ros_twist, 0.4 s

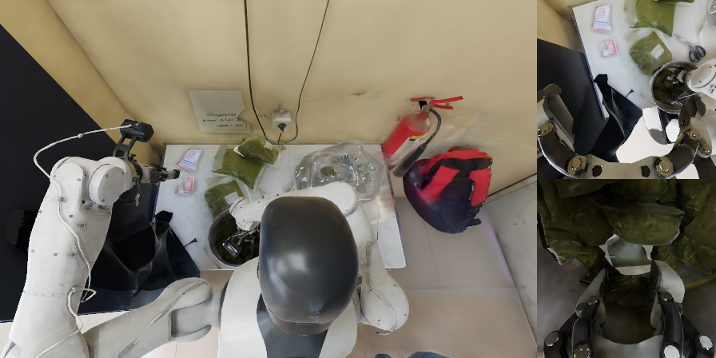R 280 115 59, -2 3 -100, 68 73 0, 44. L 354 349 508, 53 -13 -84, -25 -97 0, 120. Camera 15 55 1183, 41 -2 -91, -2 -100 2

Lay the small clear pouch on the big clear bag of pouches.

right_twist: {linear: {x: -0.003, y: -0.001, z: 0.008}, angular: {x: 0.00, y: 0.00, z: 0.00}}
right_gripper: {position: 0.040}
left_twist: {linear: {x: 0.000, y: 0.000, z: 0.000}, angular: {x: 0.00, y: 0.00, z: 0.00}}
left_gripper: {position: 0.120}
